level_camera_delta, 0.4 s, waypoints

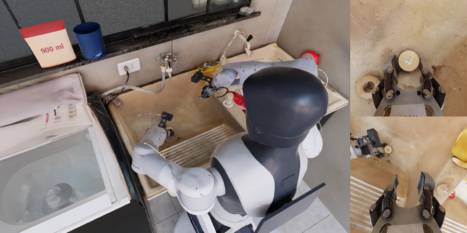R 160 961 918, -39 87 30, 59 -1 81, 53. L -35 1232 868, 29 69 67, 92 0 -40, 55. Camera 1261, 0 78 62, 100 0 0

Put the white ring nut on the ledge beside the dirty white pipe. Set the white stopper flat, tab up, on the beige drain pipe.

R527471515498499498499 L502498500499501500513
